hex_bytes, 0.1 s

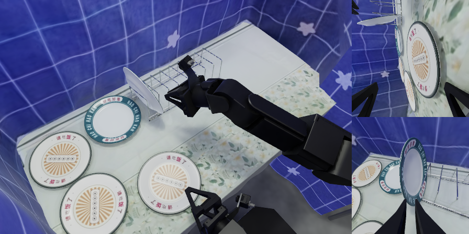R -16 551 407, -79 50 37, 52 21 83, 13. L 43 653 150, -63 31 72, 19 95 -24, 99. Camera 707, 0 85 52, 100 0 0

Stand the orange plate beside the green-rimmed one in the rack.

7C28B67B27C880E7E9DFD7FE7E484B800800800005
